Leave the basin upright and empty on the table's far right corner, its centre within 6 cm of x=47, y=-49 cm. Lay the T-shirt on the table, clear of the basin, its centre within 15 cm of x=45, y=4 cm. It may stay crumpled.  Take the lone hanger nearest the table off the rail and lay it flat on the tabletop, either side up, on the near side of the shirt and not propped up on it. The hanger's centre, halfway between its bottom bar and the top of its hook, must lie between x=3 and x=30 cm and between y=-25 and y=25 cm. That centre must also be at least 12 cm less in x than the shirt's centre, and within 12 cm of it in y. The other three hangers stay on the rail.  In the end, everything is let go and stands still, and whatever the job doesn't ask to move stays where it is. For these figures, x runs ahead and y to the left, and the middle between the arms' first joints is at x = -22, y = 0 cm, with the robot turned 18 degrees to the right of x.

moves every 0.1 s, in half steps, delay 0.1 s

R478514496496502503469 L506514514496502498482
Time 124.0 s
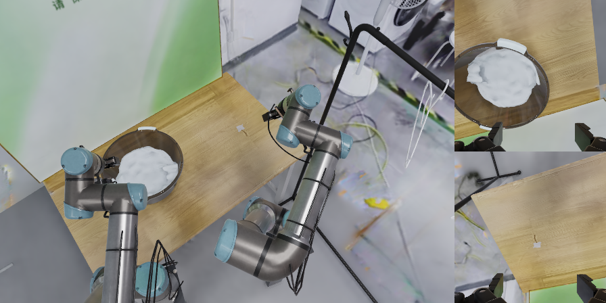C558 R551764456482587546407500464087 L388765397483588544405498468087

R455526491493504505469 L513530529493502496482
R411554482486508511469 L527562558487504496482
R375576473479512516490 L539590584479506492490
R342594466472516520482 L549614605476508490495
R322606463469518522500 L556632617472510488500
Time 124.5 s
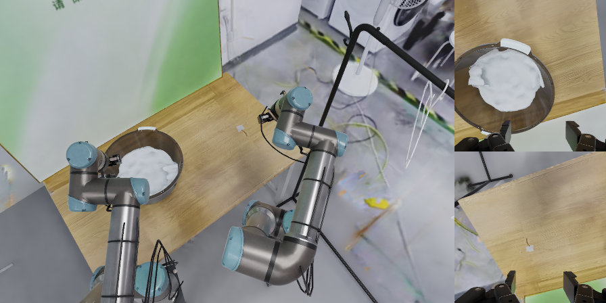C558 R541769454480589542406494467058 L390771403486591540405498469069

R310614459468518524500 L558648622472510488500
R302618458466518523500 L556658622472510488500
R300620454465518525500 L551668617474508489500
R300620454465518525500 L546676610476508490500
R298620453465520525500 L540684600479506492500
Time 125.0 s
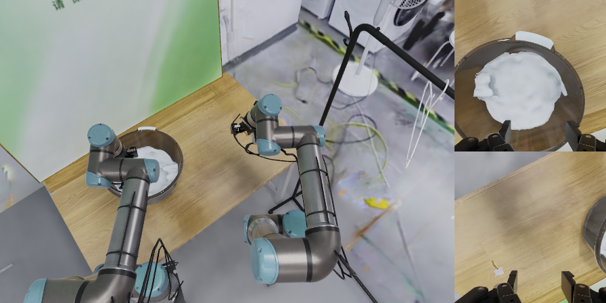C558 R513786449472592529405477479056 L398792421493596527403500474069

R298620453465520525500 L533690590481506493500
R298620453465520525500 L525692575487506496500
R298620453465520525500 L517692564491504496500
R300618454465518525500 L510666547495502497500
R301616455465518525500 L505640534
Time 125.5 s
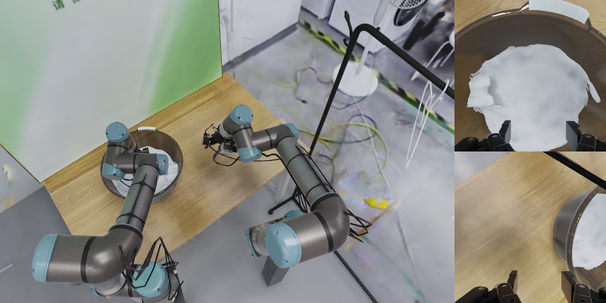C558 R483804443462591515408462494056 L403820434497598519403501477069

R328602459471516522500 L501596521
R354586465475514519500 L499560511
R401560475483510512500 L500534504
R439538483489506508500 L499516502
R467520490494502504500 L500508500
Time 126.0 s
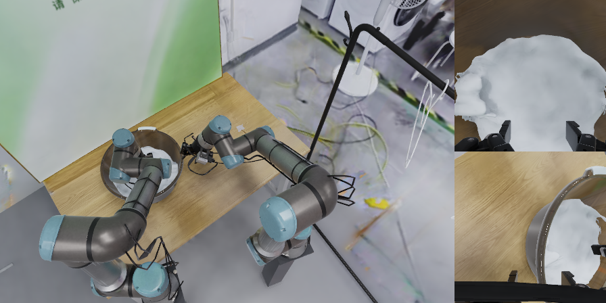C558 R459818437453588506412453507056 L403834437497598518403501477069

R483510494 L500504500
R493506496
R496502500
hold
hold
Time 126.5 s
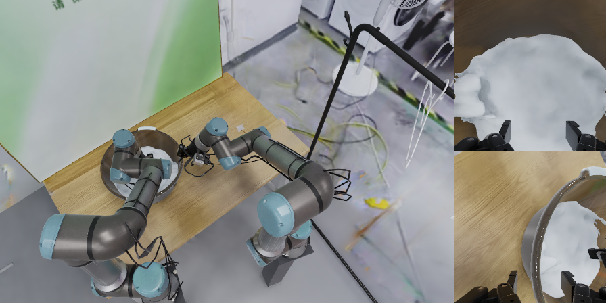C558 R456820436452588504413452509056 L403835437497598518403501477069

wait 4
R488522501 L499522506
R477542502 L497546510
R462568504 L497578514498502499500
R453586504 L496606516
R449596504 L497602514
R447600503 L498592513
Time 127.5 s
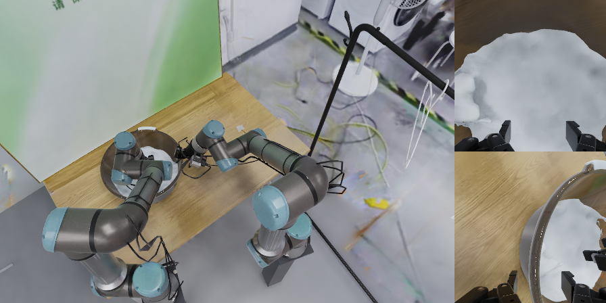C558 R451827437452588505413452509056 L403842439498598517403502478069

R447598503 L497580510
R450594502 L498570508
R464570500 L499552506
R478548500 L499536502
R487528500502500501460 L500522500500500500460
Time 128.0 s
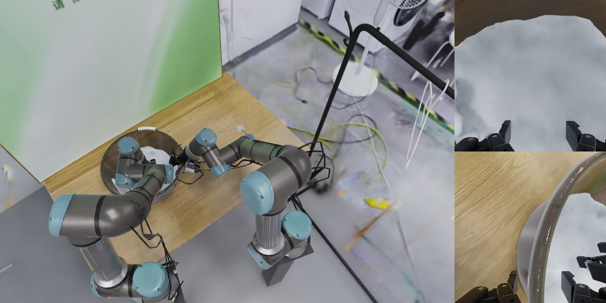C558 R444840438452588504413452509056 L403854441498599517402502478069

R494514499502500501460 L500512500500500500460
R498508499502500501460 L501508498500500500460
R501506498 L499506497
R501504498500502500460 L499508497497500501460
R500502500500502500470 L500508496497500501460
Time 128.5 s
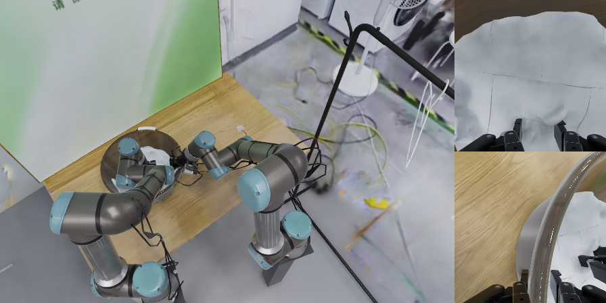C558 R443843438452587505413451508023 L403855441498598518402502478036

R498498499500500500483 L500506496497500501470
R498498499500500500483 L500506496497500501470
R498498499500500500483 L500504496497500501479
L499504497498500499484
L499504497500500500484
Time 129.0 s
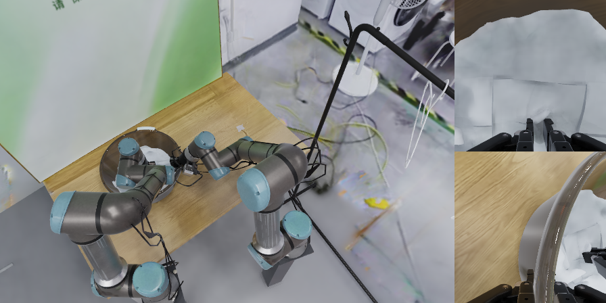C558 R443843438452587506413452509017 L403855441498598517402502478015

L501504498500500500484
L501504498
L501504498
L499504497
L499504497
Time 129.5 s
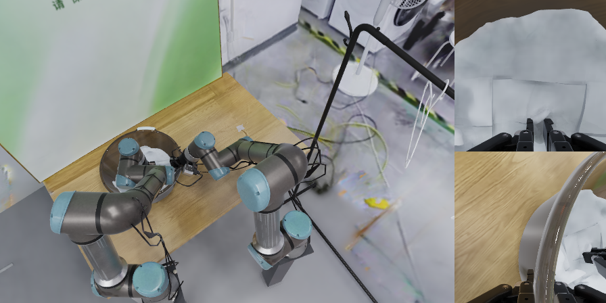C558 R443843438452587506413452509017 L403855441498598517402502478015

L499504497
L499504497
L499504497
L500504496
L500504496
L500504496
L500504496
L499504497
L499480497
L501456498
L501406498
L502362501
L502324501
L500300500
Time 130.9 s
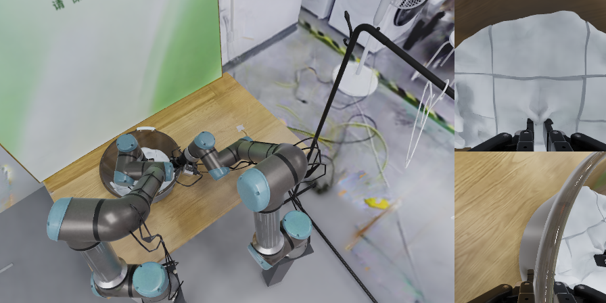C558 R443843438452588506413452509016 L403846441498599517403501478015

L496286503
L493278505
L483276512
L473276518
L461280525
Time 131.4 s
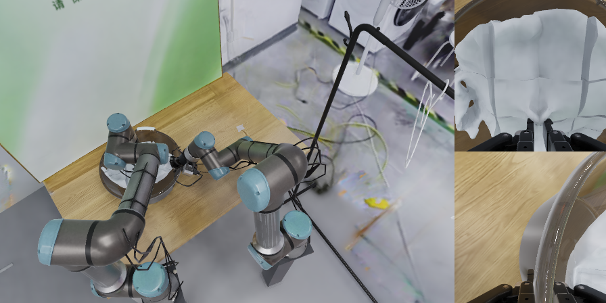C558 R443843438452588505413452509016 L402815442498599517402501478014

L450282533
L439292541
L429300548
L434334543
L440362540
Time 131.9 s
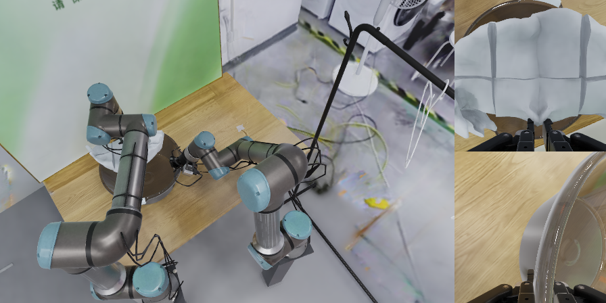C558 R443843438452587505413452509016 L394783448498598517402501478014

L458408526
L474444516
L487470509
L493486505
L496494503
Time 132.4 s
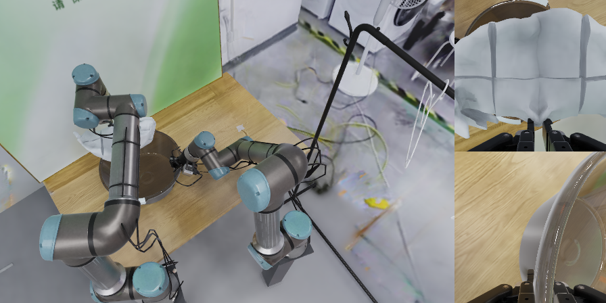C558 R443843438452587505413451509016 L388769452498598517402501478014

hold
hold
hold
hold
hold
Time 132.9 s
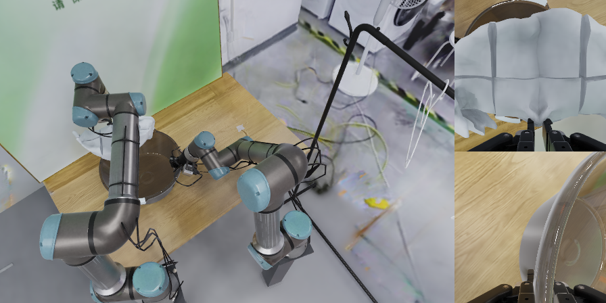C558 R443843438452587506413451509016 L388768452498599517402501478013

hold
hold
hold
hold
hold
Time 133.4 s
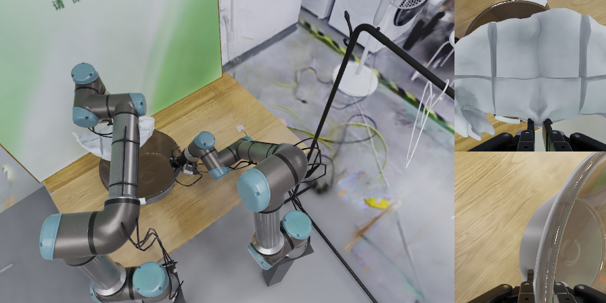C558 R443843438452587506413451509016 L388769452498599517402501478013

hold
hold
R500476500
R500452500
R520428519500502500490
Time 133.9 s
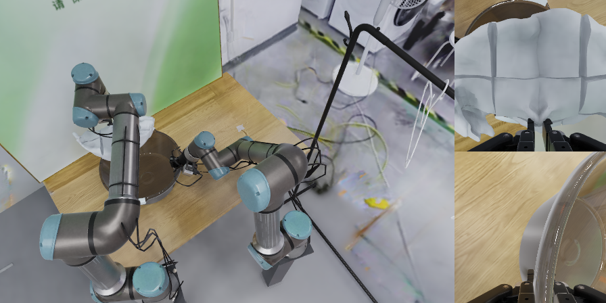C558 R443842438452588505413452509016 L388769452498599517402501478013

R537410538500506500490
R572428571500512500490
R602448600500518500490
R626468623500524500490
R642482637500526500490
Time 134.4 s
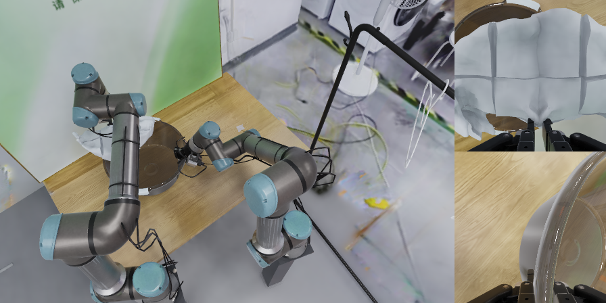C558 R450832445452588507413452513016 L388769452498599517402501478013

R651492642500528500490
R654496644500528500490
R656498645500528500490
R655498646500528500490
R654498648500528500490 L502522505
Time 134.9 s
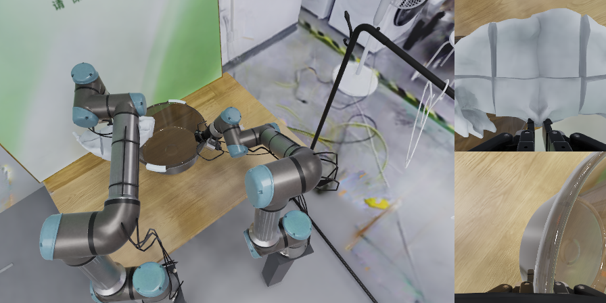C558 R473831467454588514416452525016 L388768452498599517402501478013

R654498648500528500490 L502544510
R656500649499528502490 L505592522
R656500649499528502490 L506632532
R656500649499528502490 L508668538
R656500649500528500490 L509690540
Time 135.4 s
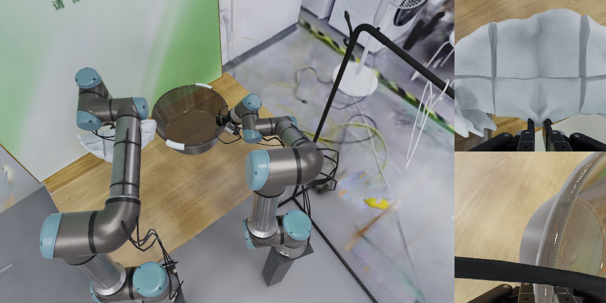C558 R496831489457588520421452538016 L388777454498598517402502478013

R657500647500528500490 L509698536
R655500646500528500490 L508700533
R634514627500524500490 L507698526
R612526607500520500490 L506694519
R582542577500514500490 L504692511
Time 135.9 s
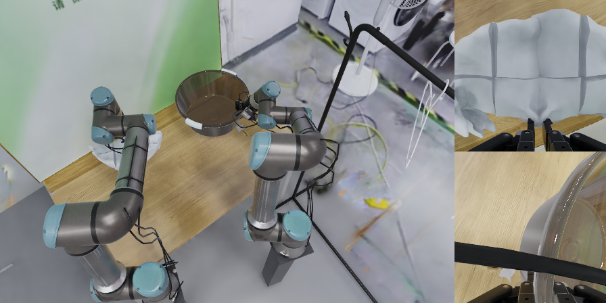C558 R519832511460588526427452549016 L389806460498598517402502478013

R557554555500510500490 L502690505
R535562533 L502668501
R520568519 L501648498
R511552510 L501624498
R504538504 L501608498
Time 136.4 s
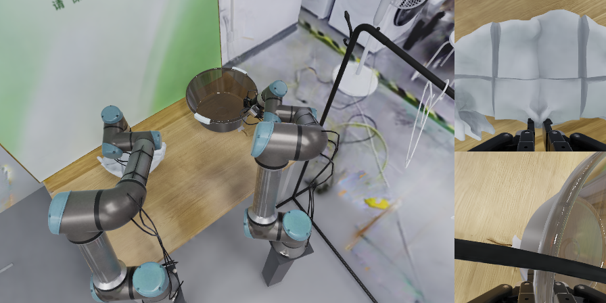C558 R527839519461588528430452552016 L390832461498598517402502478013

R502522501 L501596498
R502512501 L501586498
R500506500 L501564498
L501544498
L502528496
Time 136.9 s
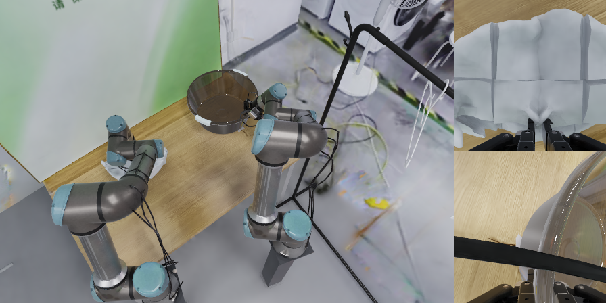C558 R528843519461588528430452553016 L390845461498598518402502478013

L500518496
L501516494
L502516492
L502516492
L500500500500500500490
hold
L500490500
L500488500
L500486500
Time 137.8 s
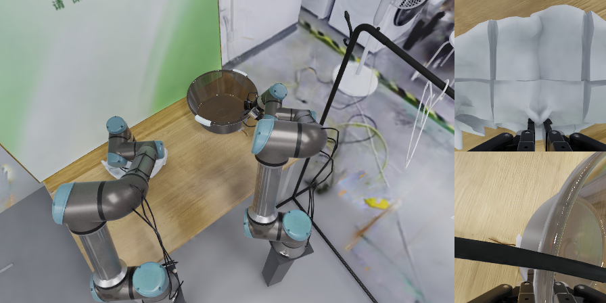C558 R528843519461588528430452553016 L389846462498598519402502478012

L500488500
L500492500
L500496500
hold
hold
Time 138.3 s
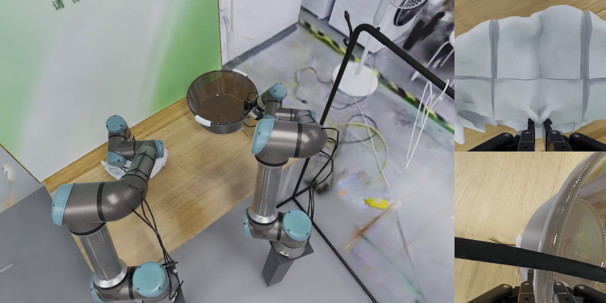C558 R528843519461588528430452553016 L389845462498598519402502478012

hold
R500498500500500500540 L500498500500500500540
R500498500500500500540 L500498500500500500540
R500498500500500500540 L500500500500500500540
R502498501500500500540 L500500500500500500540
R501498503500500500532 L500500500500500500539
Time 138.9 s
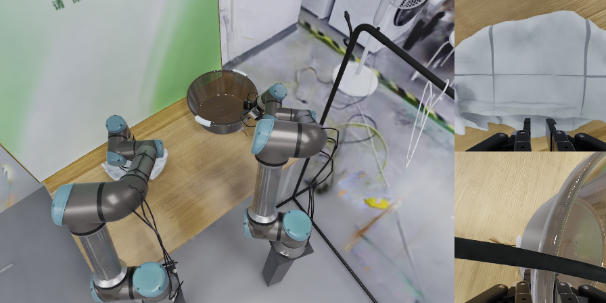C558 R527843519461588528430452553031 L389844462498598519402502478029

R501498503500500500518 L500500500500500500525
L500500500500500500510
L500500500500500500508
hold
hold
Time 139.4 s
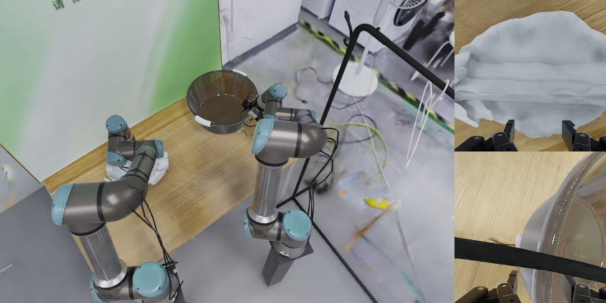C558 R527843519461588528430452553056 L389844462498598519402502478061

hold
hold
R509480491 L500476496
R519460485 L503454490
R536422473501502498500 L502404479
R550392462 L500362469
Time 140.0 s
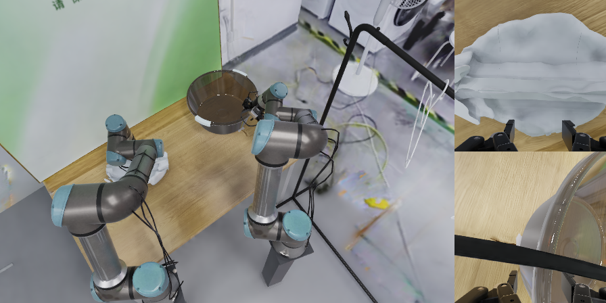C558 R529841519461588528430452553056 L390842462498598519402502478061

R571366448500508491500 L487334445500500500526
R587352438501514485500 L475318425500500500526
R604344426502524474500 L452326394500500500526
R616340419501532467500 L434338371500500500526
R624340412502538461500 L416364351500500500514
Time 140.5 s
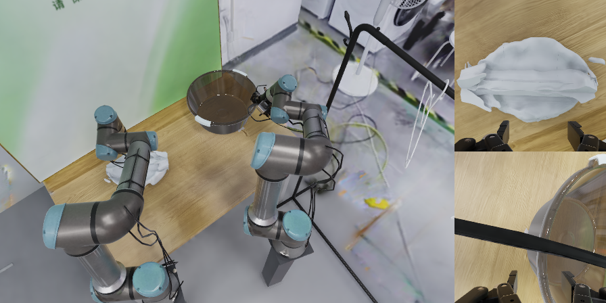C558 R539821511468590530430456557056 L387818453497598519402502478080

R629340406501540458500 L403386336
R633342403503542457500 L394404327
R635342399504542455500 L389416320
R637346396506542456500 L389422320
R636346393506542456500 L390426322
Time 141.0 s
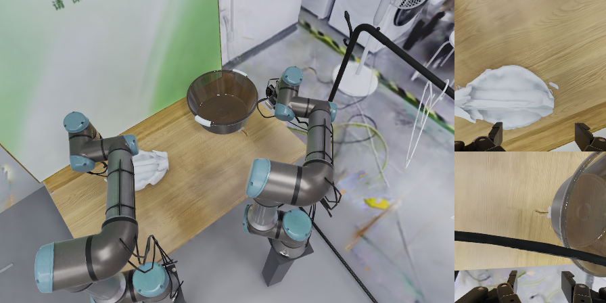C558 R559798498495594535435470570056 L372800429497598519402502478087

R635348391508544457500 L405436346
R636348389508544457500 L420448369
R635348386508544457500 L444464410
R633348385509544455500 L466476443
R631348384509542455500 L482488469
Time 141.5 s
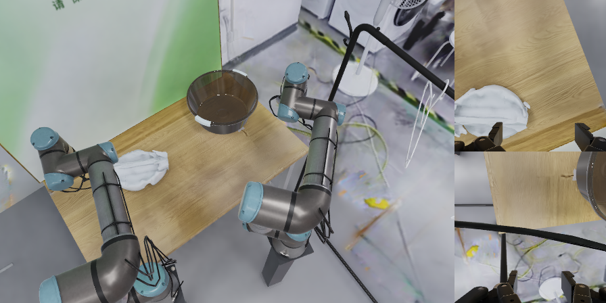C558 R580775482524590536447481583056 L358791407497598519402502478087

R631348384509542455500 L492494485
R629346383509542455500 L496498494
R628346383509542455500
R626344382509544455500
R623342383509544455500
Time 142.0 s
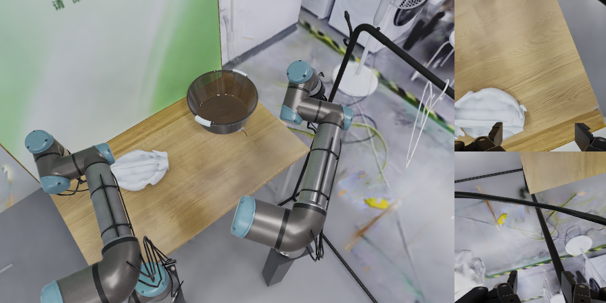C558 R600752465552579532463488592056 L357790404497598519402502478087

R621340382506544456500
R620338383504544455500
R618338384503544454500
R617336386503546454500
R615338390500546455500
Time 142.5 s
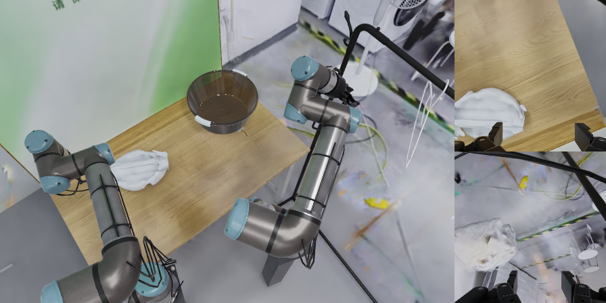C558 R618728448575563519482491598056 L357790404497598519402502478087

R612338392499546457500
R596362409498540463500
R579384426497534470500
R554422449499522479500
R534450468500514487500
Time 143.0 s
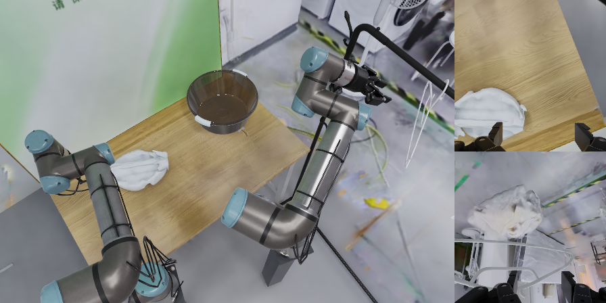C558 R634706433589546501502494600056 L357790404497598519402502478087

R518474482499508493500
R509486491
R504494497
hold
hold
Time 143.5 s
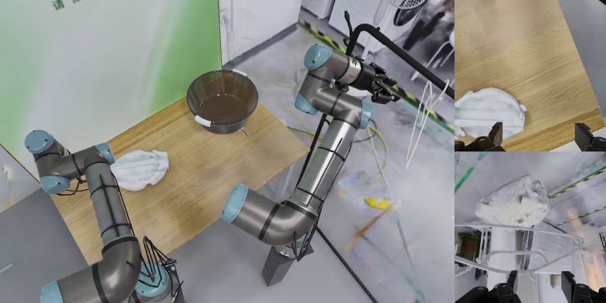C558 R637701430591542496507494600056 L357790404497598519402502478087

hold
hold
hold
hold
R513492482500502496483
R527484464499504493483
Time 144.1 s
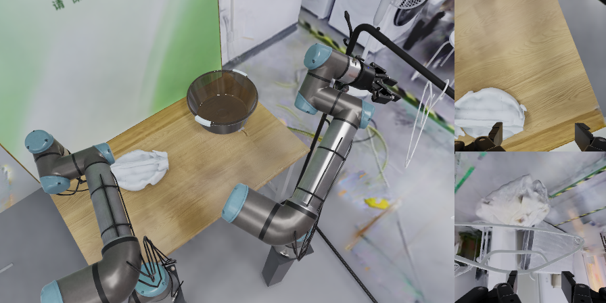C558 R637701430591542496507494600056 L357790404497598519402502478087

R551476438499506488483
R569470420499508484490
R578478425500508487494
R579486436499506488500
R577500453500504491500
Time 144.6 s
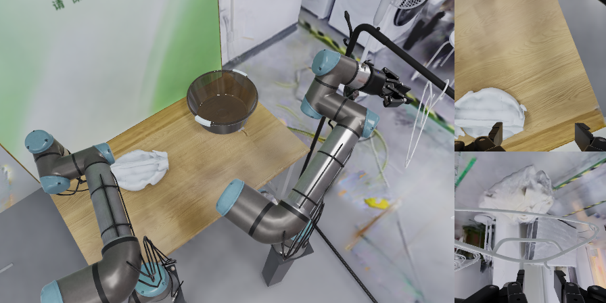C558 R645698422593537493510494599039 L357790404497598519402502478087

R574510468498504495500
R571516477
R570520486
R554518491
R537512494
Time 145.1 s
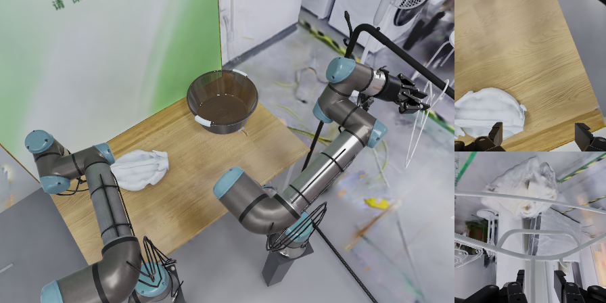C558 R656699417594534491512494599039 L357790404497598519402502478087

R521508497500500500461
R510504498500500500461
R505504498500500500461
hold
R503502499500500500473
